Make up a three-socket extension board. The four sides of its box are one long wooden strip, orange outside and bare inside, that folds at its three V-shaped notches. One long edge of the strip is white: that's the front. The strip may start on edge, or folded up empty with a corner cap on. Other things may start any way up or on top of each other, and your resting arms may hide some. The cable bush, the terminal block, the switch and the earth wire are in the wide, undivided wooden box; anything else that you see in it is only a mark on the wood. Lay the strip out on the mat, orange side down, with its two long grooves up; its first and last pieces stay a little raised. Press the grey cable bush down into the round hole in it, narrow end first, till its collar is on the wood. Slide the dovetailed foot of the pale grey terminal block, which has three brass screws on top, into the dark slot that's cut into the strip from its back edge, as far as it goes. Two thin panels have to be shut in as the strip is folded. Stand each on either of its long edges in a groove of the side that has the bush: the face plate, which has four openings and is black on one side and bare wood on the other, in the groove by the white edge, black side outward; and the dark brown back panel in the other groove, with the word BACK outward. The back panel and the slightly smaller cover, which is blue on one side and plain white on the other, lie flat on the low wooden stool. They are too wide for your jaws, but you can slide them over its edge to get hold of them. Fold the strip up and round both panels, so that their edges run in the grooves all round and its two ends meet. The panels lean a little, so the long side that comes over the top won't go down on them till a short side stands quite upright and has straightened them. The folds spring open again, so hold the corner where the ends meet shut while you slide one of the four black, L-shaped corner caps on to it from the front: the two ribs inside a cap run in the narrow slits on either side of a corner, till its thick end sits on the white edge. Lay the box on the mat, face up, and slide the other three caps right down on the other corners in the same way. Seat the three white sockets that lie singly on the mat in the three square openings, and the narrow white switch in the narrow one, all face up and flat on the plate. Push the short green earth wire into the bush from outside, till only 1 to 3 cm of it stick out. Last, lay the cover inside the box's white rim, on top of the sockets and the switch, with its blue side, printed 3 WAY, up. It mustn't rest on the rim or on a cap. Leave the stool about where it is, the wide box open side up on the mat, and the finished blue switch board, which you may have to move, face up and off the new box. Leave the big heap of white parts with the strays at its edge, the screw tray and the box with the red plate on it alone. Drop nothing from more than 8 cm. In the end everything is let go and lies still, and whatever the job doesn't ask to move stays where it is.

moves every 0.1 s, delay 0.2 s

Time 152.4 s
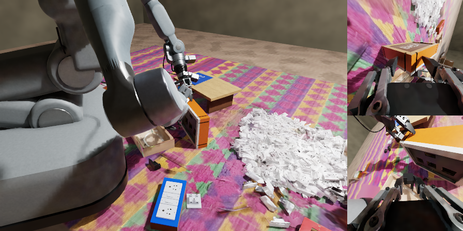C531 R499635473500562579582545465028e485546335 L520634499523570433522429433064e458503564

R498499507505490485490 L495505501
R497497508505490486490 L495505501
R498499507505490486490 L495505501
R498498508505491485490 L495505501
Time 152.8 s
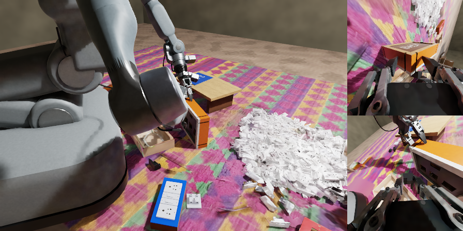C531 R499634476500555584595525483028e488546336 L520634499523570433522429433064e458503564

R498499507505491485490 L496505501
R498498507505491485490 L495505501
R500499507505492484490e498505505 L495505501
R500499507506493484490e496506505 L495505501
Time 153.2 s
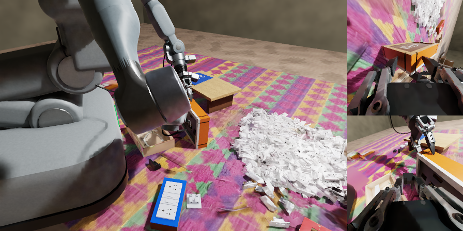C531 R499632479500548588600503498028e489547338 L520634499523570433522429433064e458503564

R499499507505493485490 L495505501
R499501506505493485490 L495505501
R499498507506493484490 L496505501
R500499506505494484490 L495505501
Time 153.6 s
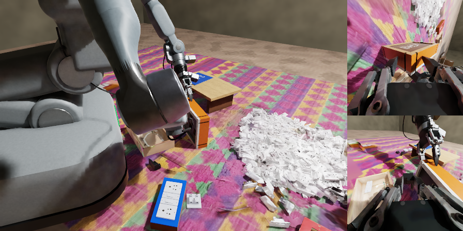C531 R498631483500540592597478510028e489549340 L520634499523570433522429433064e458503564

R500499506505494484490 L495505501
R500498507506494483490 L496505501
R500499507506495483490 L495505501
R500499507505495484490 L495505501
